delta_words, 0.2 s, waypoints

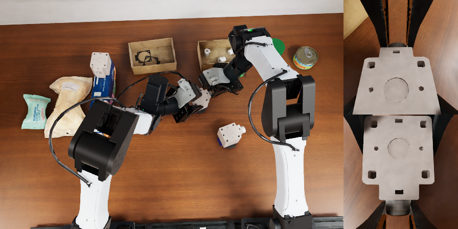R 125 856 413, -48 84 -23, -42 1 91, 21. L 70 864 386, 80 49 36, 42 -2 -91, 54. Camera 900, -1 93 36, 100 1 0

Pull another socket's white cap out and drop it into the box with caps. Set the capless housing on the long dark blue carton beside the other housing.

R right 9 down 1 away 4 tipnear 1 close 12 L left 1 close 14
